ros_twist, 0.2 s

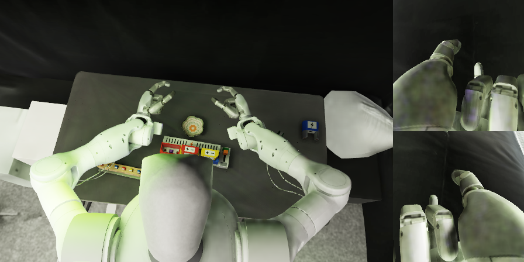R 555 -125 204, 41 91 -11, -81 41 41, 45, tips -54 -64 201, -53 -119 200, -29 -73 101, -9 -77 96, 10 -85 87. L 573 57 214, 45 -89 5, 81 39 -45, 45, tips -48 70 197, -49 126 197, -23 80 98, -2 81 92, 15 86 84. Camera 33 -36 1199, 35 -1 -94, 1 -100 1

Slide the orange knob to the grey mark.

right_twist: {linear: {x: -0.139, y: -0.150, z: 0.102}, angular: {x: -0.96, y: -0.31, z: 0.83}}
right_gripper: {position: 0.040}
right_thumb: {thumb_x: 0.005, thumb_y: -0.013, thumb_z: -0.003}
right_index: {index_x: 0.006, index_y: 0.014, index_z: -0.003}
right_middle: {middle_x: 0.000, middle_y: 0.000, middle_z: 0.000}
right_ring: {ring_x: 0.000, ring_y: 0.000, ring_z: 0.000}
right_little: {little_x: 0.000, little_y: 0.000, little_z: 0.000}
left_twist: {linear: {x: -0.064, y: -0.041, z: 0.087}, angular: {x: 0.54, y: -0.22, z: -0.49}}
left_gripper: {position: 0.039}
left_thumb: {thumb_x: 0.007, thumb_y: 0.014, thumb_z: -0.003}
left_index: {index_x: 0.006, index_y: -0.017, index_z: -0.003}
left_middle: {middle_x: 0.000, middle_y: 0.000, middle_z: 0.000}
left_ring: {ring_x: 0.000, ring_y: 0.000, ring_z: 0.000}
left_little: {little_x: 0.000, little_y: 0.000, little_z: 0.000}
